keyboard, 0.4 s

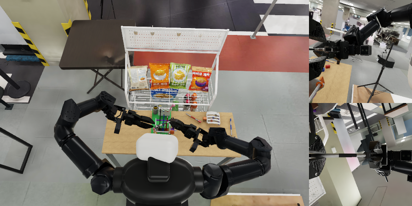R 113 1075 495, -88 -16 44, 28 -93 22, 8. L -4 1029 449, 95 24 -20, -28 93 -22, 33. Camera 1347, 1 86 50, 100 -1 0

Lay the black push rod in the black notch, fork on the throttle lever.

R> w1 x8 L> d12 f3 s2 k1 e1 x1
